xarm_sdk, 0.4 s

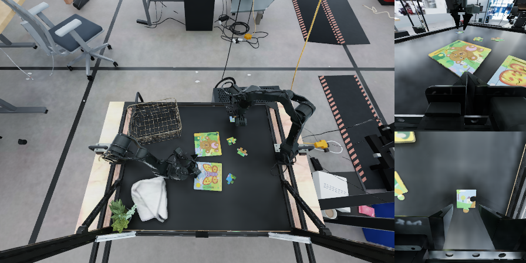R 256 -225 26, 0 8 -100, 100 -1 0, 51. L 11 25 13, 62 -68 -39, -74 -68 0, 0. Camera -247 14 910, 42 0 -91, 0 -100 0
right.set_servo_cartesian([256.3, -225.2, 26.4, -179.8, -4.5, 89.6])
right.set_gripper_position(545)
left.set_servo_cartesian([11.4, 25.1, 12.8, 179.7, -67.2, -47.2])
left.set_gripper_position(0)

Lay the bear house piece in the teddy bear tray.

right.set_servo_cartesian([258.2, -225.9, 24.7, -180.4, -4.6, 91.8])
right.set_gripper_position(559)
left.set_servo_cartesian([11.4, 25.0, 12.9, 179.7, -67.1, -47.2])
